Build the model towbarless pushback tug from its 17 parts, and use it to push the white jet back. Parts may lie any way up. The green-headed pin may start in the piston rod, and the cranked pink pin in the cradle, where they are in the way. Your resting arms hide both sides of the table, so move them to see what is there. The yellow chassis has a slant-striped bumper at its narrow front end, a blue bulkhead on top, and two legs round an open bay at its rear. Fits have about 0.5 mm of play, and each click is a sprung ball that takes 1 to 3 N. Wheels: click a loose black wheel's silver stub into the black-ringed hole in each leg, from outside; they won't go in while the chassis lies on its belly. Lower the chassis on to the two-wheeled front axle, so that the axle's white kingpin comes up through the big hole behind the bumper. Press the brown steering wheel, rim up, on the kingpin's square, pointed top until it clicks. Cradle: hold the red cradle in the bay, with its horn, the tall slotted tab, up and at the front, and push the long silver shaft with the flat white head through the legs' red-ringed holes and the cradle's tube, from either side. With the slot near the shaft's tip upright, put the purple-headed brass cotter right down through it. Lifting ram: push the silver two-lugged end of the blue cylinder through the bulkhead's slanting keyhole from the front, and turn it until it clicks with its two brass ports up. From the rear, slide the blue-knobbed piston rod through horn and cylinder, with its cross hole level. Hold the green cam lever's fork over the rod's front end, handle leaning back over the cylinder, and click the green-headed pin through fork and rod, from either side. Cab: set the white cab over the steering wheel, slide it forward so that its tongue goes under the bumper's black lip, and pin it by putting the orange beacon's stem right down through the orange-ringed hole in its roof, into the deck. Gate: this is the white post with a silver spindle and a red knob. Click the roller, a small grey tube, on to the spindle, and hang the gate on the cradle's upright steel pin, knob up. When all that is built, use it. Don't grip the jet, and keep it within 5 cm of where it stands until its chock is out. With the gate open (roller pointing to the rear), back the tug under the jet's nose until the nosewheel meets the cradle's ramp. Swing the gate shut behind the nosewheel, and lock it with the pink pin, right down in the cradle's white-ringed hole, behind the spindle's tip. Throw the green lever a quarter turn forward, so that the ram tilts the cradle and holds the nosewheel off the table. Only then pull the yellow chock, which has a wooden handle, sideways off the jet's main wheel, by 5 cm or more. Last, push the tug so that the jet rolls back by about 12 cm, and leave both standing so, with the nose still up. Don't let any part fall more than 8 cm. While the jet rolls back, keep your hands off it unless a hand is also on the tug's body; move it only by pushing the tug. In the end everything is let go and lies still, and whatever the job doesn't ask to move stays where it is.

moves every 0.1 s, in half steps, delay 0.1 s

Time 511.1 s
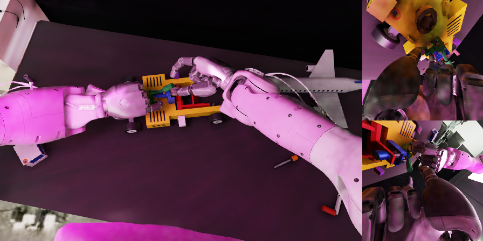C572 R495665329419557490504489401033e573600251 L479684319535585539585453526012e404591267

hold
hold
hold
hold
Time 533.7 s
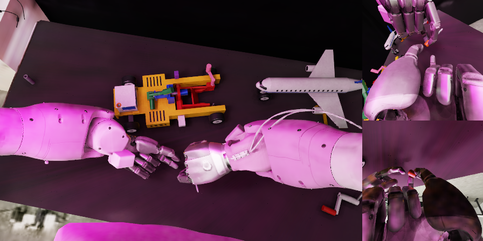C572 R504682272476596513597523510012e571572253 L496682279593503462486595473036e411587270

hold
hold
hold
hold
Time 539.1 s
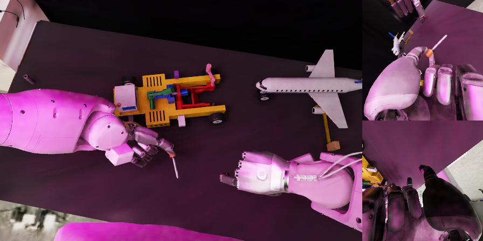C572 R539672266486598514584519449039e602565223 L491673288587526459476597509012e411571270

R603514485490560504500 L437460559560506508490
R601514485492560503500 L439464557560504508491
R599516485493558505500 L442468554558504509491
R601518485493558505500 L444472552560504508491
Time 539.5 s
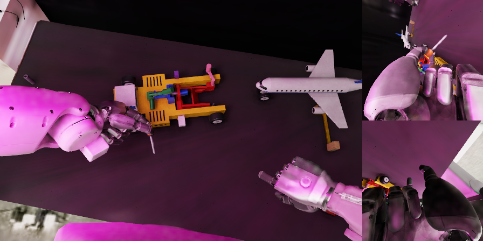C572 R561675263489599513553517417039e611567205 L478665300583548472471580552012e404561264

R603518487493558505496 L445476550560502508491
R603518487491560508500 L445478548558502509491
R601520487491558508500 L447482545558504507491
R603522485493558507500e495486507 L449484545560504506491
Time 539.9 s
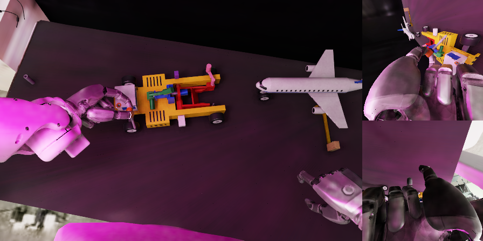C572 R583680259490599511510512401037e613568195 L466660311579561495468547582012e398560260

R605524484491558510500e497490517 L450496541556502509491
R607528482489556510500 L454506538552502509491
R601530483489554510500 L475512520529502505491e470546491
R599532483489554510500e505522495 L494518503508500501491e472538489
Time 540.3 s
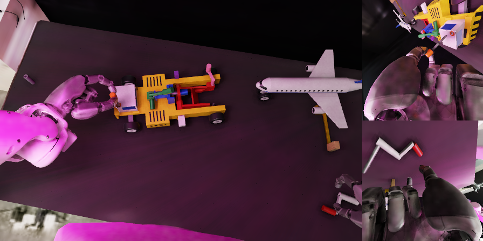C572 R607686256487599508467504406037e613569194 L458660318576563516469514594012e394565259

R571528488493538507500e503518506 L496510501
R545524492495522505500 L498504498
R522512496496512503500
R506502499 Le493506495
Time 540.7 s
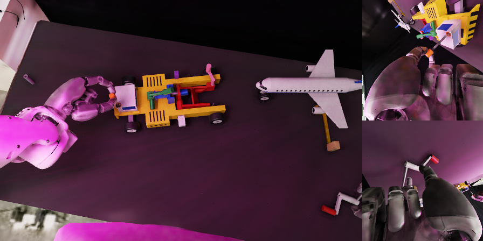C572 R618690254485599507448498415037e614573193 L457661319576563517468513594012e391569258

Le493506495
hold
hold
hold
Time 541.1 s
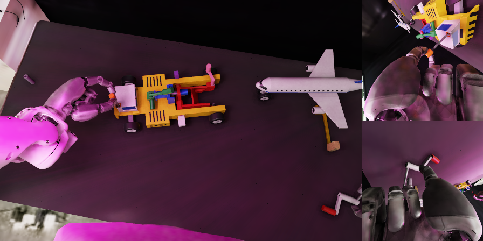C572 R618690254485599507448498415037e614573193 L457661318576563517468514594012e391569257

hold
hold
hold
L502502502
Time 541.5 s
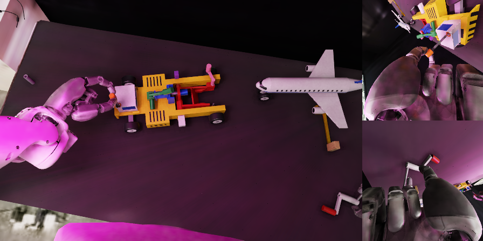C572 R618690254485599507448498415037e614573193 L457661318576563517468513594012e391569257

L502506502499500504491
L500504500
L500502500e491510493
L500506502e487516492
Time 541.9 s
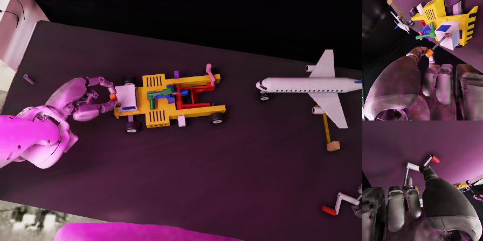C572 R618690255485599507448498415037e614573193 L458662319575564516468513594012e391569258

L498508500
L500506500
L500506500
L500506500
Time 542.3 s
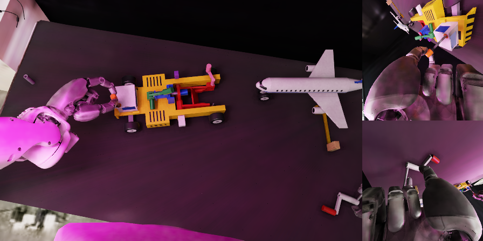C572 R618690255485599507448498415037e614573193 L457664319575564517468513594012e390572257

L500508500
L502508498e491516493
L502506498e488518492
L498508498
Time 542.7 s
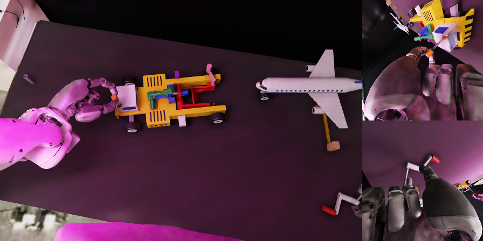C572 R618690255485599507448498415037e614573193 L458665319575564517468513594012e389574257

L500508500502500500491
L500508500
L500506500
L500506500
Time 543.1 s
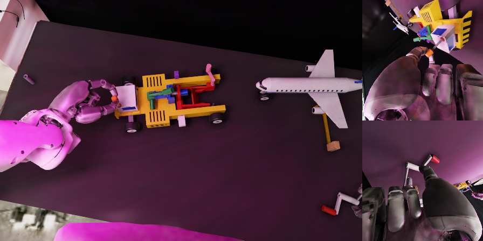C572 R618690255485599507448498415037e614573193 L457666319575564517468513594012e389575257

L500506500
L500506500
L500506500e493514493
L500506500e491514493
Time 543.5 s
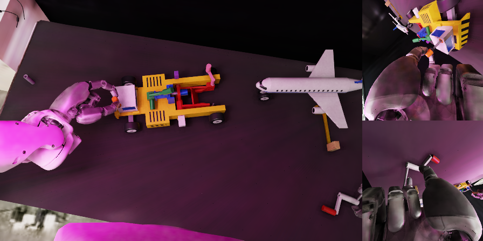C572 R618690255485599507448498415037e614573193 L458668319575564517468512594012e389577257

L498508500
L500508500
L502506500
L500506500
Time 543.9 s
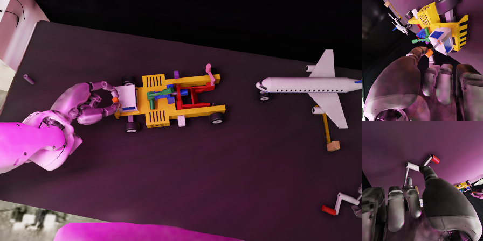C572 R618690255485599507448498415037e614573193 L457669319575564517468513594012e388578256

L500506500
L500506500
L502506500e493512493
L502506500e493514493
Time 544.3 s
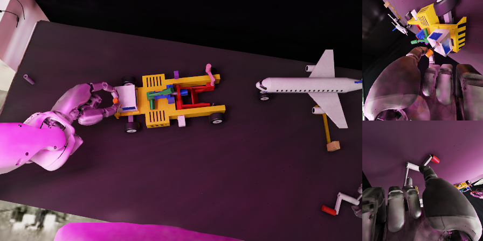C572 R618690255485599507448498415037e614573193 L458670319575564517468512594012e388580256

L498508500
L498506500
L500506500
L500506500
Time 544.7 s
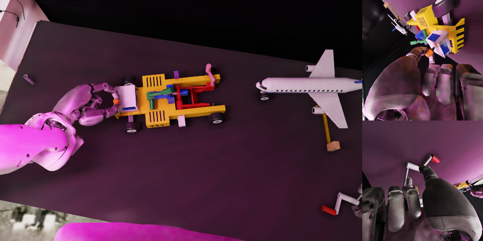C572 R618690255485599507448498415037e614573193 L457672319575564517468512594012e388582256

L500506500
L500506500
L502506500e495514495
L502506500e493514493
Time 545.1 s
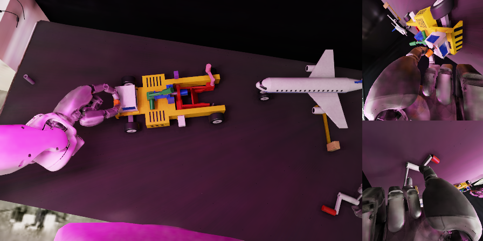C572 R618690255485599507448498415037e614573193 L458673319575564517468512594012e388583256

L498508498
L498508500
L500508500
L502506500
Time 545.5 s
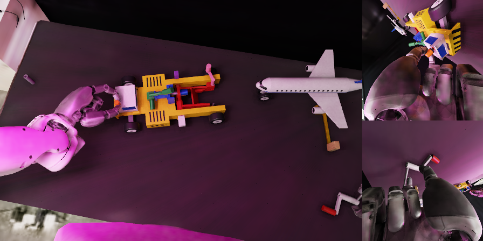C572 R618690255485599507448498415037e614573193 L457675319575564517468512594012e387585256

L502506500
L500506500
L500506498e495512493
L500504498e493510493
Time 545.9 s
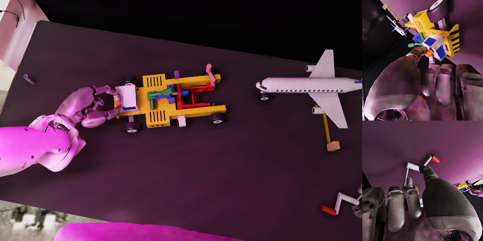C572 R618690255485599507448498415037e614573193 L458676319575564517468512594012e388586256

L498504498
L498504498
L500500500
hold
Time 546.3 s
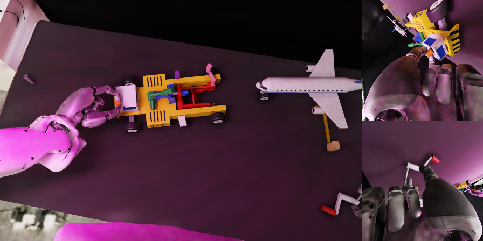C572 R618690255485599507448498415037e614573193 L458676319575564517468512594012e387586255

hold
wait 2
R498500500 L500500500502500500525
R498500500499500496500 L500500500502500500525
R498500500497500492500 L500486500500500500522
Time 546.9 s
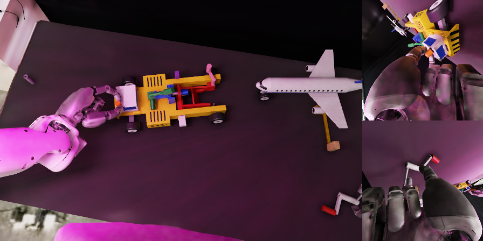C572 R618690255486599507448498415037e614572193 L458676319575564518468512594030e387585255

R498500500496500490500 L500472500500500500507
R496500501496500490500 L483454507499500506500
R496500501496500490500 L468444514498500512500
R496500501494500491500 L432464532494496523500e472460466
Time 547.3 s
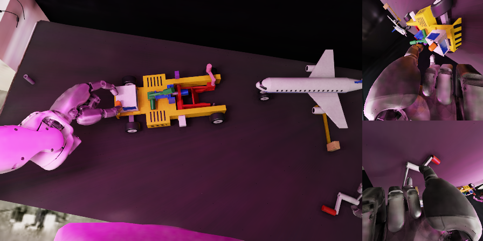C572 R617690255493600504447499415037e614570196 L452667321569570515467512594036e383579251

R496500501494498491500 L403492541490496536500e479468471
R498500500496498488500 L392504542490496540500
R498500500496500488500 L394508544490496538500
R496500503496500490500 L396514544488494538500
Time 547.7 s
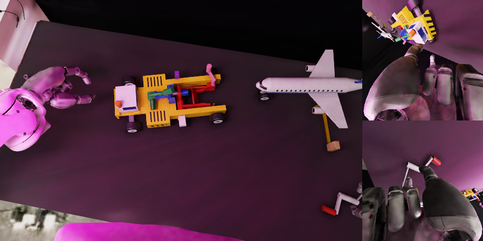C572 R617690255500600501448501415037e613569199 L432669328549587511461510592036e382573249

R496500501496500490500e492490526 L397516542489496540500
R496500501496500490500e492488528 L399520541490498538500
R496500501494500491500 L397524542490496538500
R496500501494500491500 L399530539488496538496
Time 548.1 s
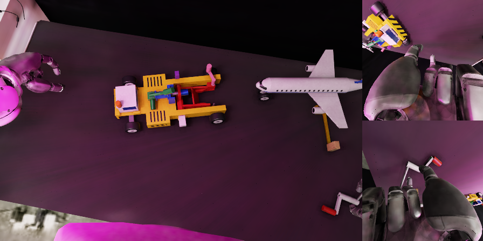C572 R616690255506600498448501415037e612568203 L409674337521598504455506589036e387571254

R496500501496500488500 L401530539488498538500
R496500501496500488500 L405536536488498538500
R496500501496498490500 L407540536488496537500
R498500500497498494500 L437536525492498524500
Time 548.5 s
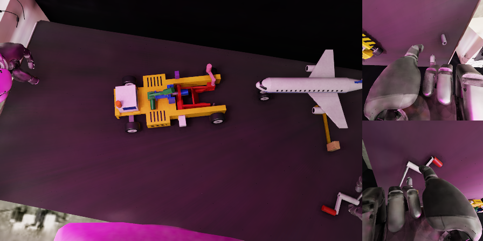C572 R616690256514599495448503414037e611567207 L386681345492600495452500588034e395575261

R498500500497500496500e491492522 L464530516494500515500
Re491494520 L485516507497500507500
L500506502
hold
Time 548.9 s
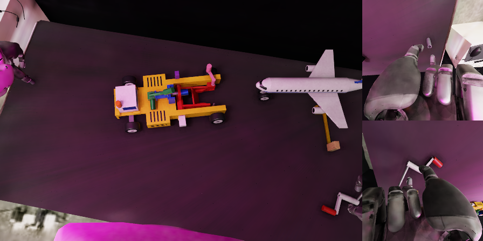C572 R616690256515599494448502414037e610566210 L382685347485599493451499587034e399581265

hold
hold
hold
hold
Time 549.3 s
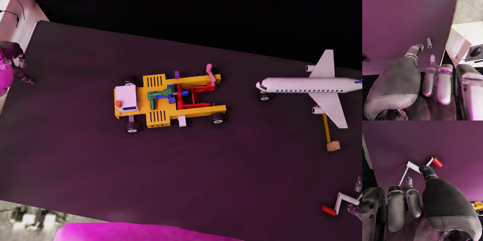C572 R616690256515599494448503414037e610567210 L382685347486599493452499588034e399582265

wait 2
R502508500 L498510500
R502518500 L496522499
R504528497500500500495 L496534499
R504534497502500502495 L496540499
R504526497500500502495 L498532498500500500492
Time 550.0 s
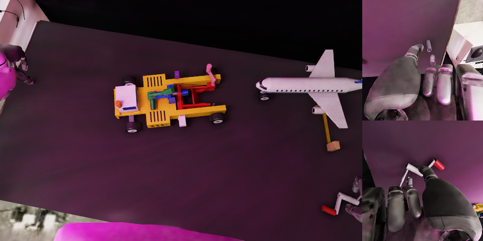C572 R616695256515599495448503414032e610570211 L381691347486599493452499587034e401586266

R502516498e493510521 L498520498500500500492
R500512500500500500487e492506526 L500508500500500500486
R498510500500500498488 L502502502500500500489
R498506500500502500480 L502500502500500500483
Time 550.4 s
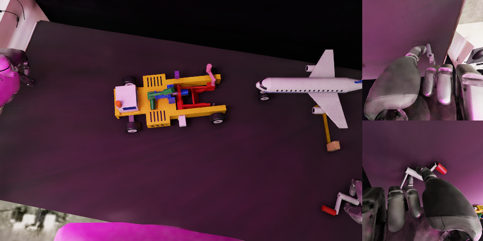C572 R616698255515599494448503414016e610573214 L381693347486599493452499587013e402589266

R500502500500500500485 L500502500500500500488
R500500500500500500490 L500500498500500500494
R500500500500500500490 L500500498500500500494
R500500500500500500490 L500500500498500500494
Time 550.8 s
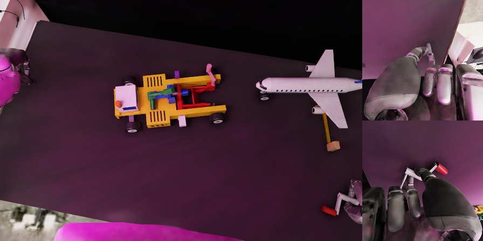C572 R616699256515599494448503414012e609573214 L381694347486599493452499588009e402589266

hold
hold
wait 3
R482490513498488498490 L515490481499496492494
R464480524493476497490 L532482462499492484494
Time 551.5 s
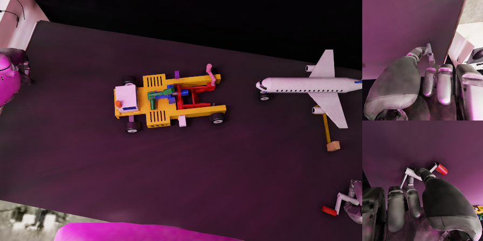C572 R614698257515599494451502413012e608572216 L383693345488599491451502587009e400587264

R440476539489458496490 L553472442498486474494
R418476546487444492490 L574470423496480464494
R412478545486440488490e442466577 L584472419495478460494
R413480539486440488490e436468576 L584476419491478461494
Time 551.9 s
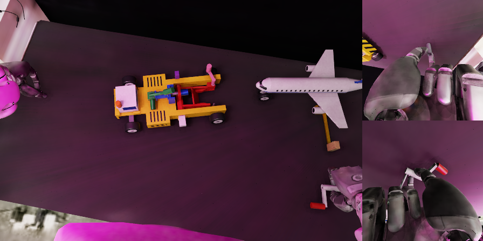C572 R598693265524597492486495401012e600566227 L398688330514598488442518580009e390577257

R416484532487440486490 L586478423489478461494
R417486528489440484490 L591480424489476459494
R419490524491440483490 L593482428487476460494
R420490521491440481490 L594484430486476462494
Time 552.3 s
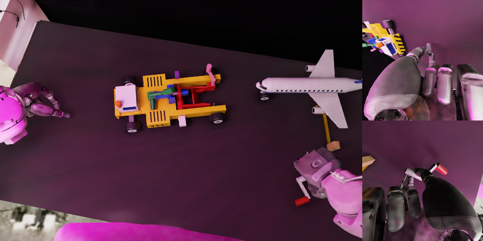C572 R580690271537593498530486406012e586560240 L418684313545588485439543567009e381574248

R420490519492440479490 L596486433482476463494
R420492519494442479490 L599486437480476463494
R420494517498442478490 L602490440478474465494
R419494514501440480490e439496524 L606492442474474466494e509508515
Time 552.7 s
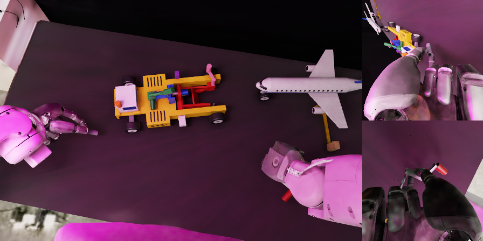C572 R563688275549586514564475428012e570558249 L440681299571569484444568547009e378576244

R417496514503442479490e450500518 L608494445472476468494e519510527
R415496514505444479490 L611494451472476468494
R418500510507448481490 L614496457468476469494
R424502509509452482490e466514514 L615498460467478471494
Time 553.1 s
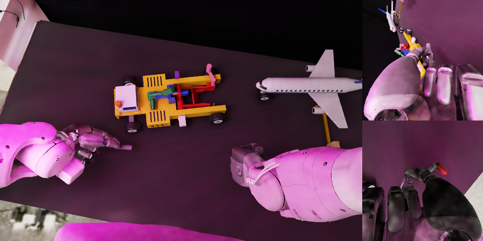C572 R545688278551577538584466458012e558558253 L464679289588546487457588519009e383580250

R446504505506466489490e503520508 L618502466465478473494
R468508501505482493490 L619504470463480474494
R486504502503492495490 L622506478462482476494
R496500501e536512496 L623508481458482479494
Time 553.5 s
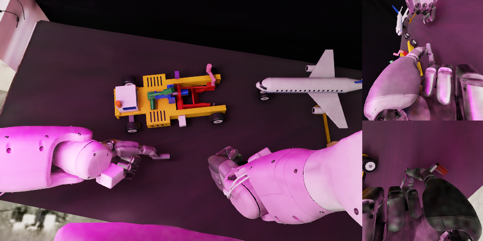C572 R537689278548572550588461472012e556561255 L490679283597525493475596487009e392589259

Re552514493 L607512486463484484494
L590516491469488487494
L558514494481494493494
L530510495489498498494
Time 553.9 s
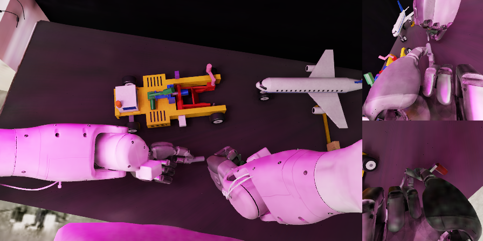C572 R537689278548572550588461472012e561563254 L508682282599514498486592464009e403597265

Re522508496 L512506500
Re522508496 L504502499
hold
hold
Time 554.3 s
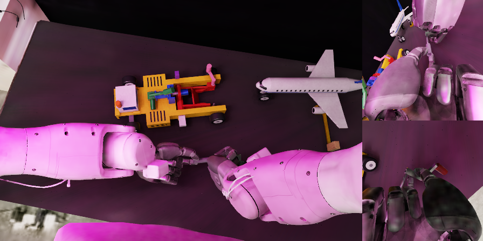C572 R537689278548572550588461472012e562563254 L510683282599514498487592463009e405599266

hold
hold
hold
hold
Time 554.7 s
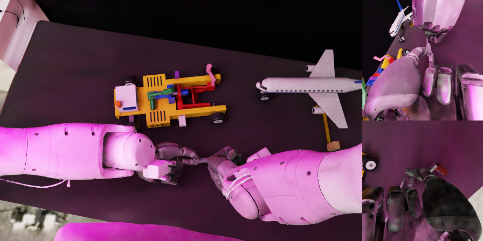C572 R537689278548572550588461472012e562563254 L510683282599514498487592463009e405599266

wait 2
L502500502502500498494
L507498503501500496494
L506498501
hold
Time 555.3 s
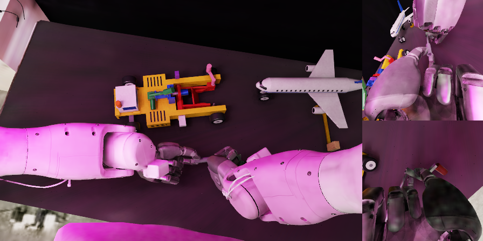C572 R537689278548572550588461472012e563563254 L511682282599512498488592463009e406599266

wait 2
L504500499
L506498499
L504498501500500502494
L504500501
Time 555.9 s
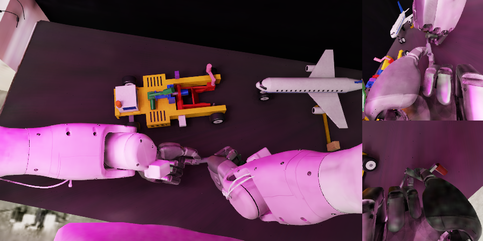C572 R537689278548572550588461472012e563563254 L511682282599513498488592463009e406599266

L506502501
L506502501
L506502501
L506502501
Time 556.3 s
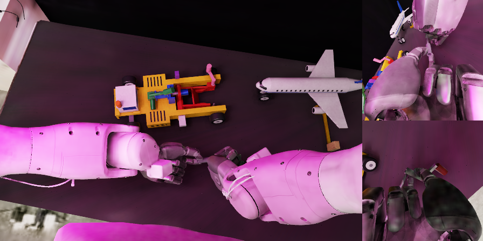C572 R537689278548572550588461472012e563563254 L513682282599513498487592463009e407600267

L508502501
L508500501
L508500501
L508500501
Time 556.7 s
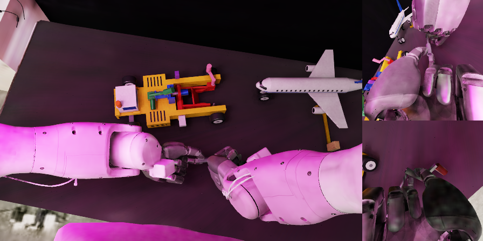C572 R537689278548572550588461472012e563563254 L514683282599513498487592463009e408600267

L508502501
L508502501
L506502501
L506502501
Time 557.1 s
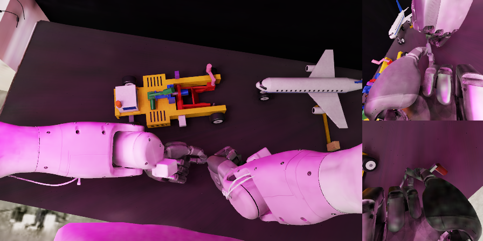C572 R537689278548572550588461472012e563563254 L515683283599513498487592463009e410601268

L508502501
L508502501
L506502501
L506502501
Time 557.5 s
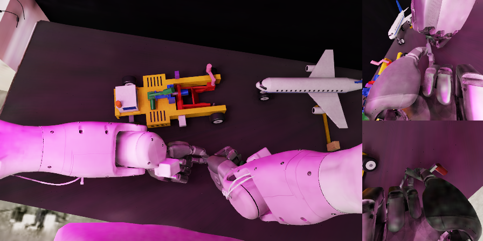C572 R537689278548572550588461472012e563563254 L517684283599513498487592463009e411601268

L506500501
L506500501
L506502501
L508502501
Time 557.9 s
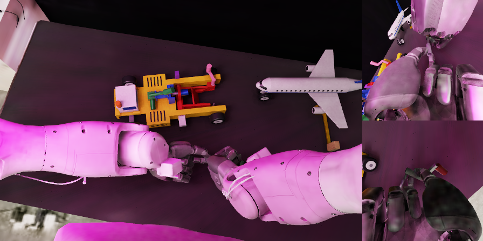C572 R537689278548572550588461472012e563563254 L518684283599513498487592463009e412602268

L508502501
L506502501
L506502501
L506502501
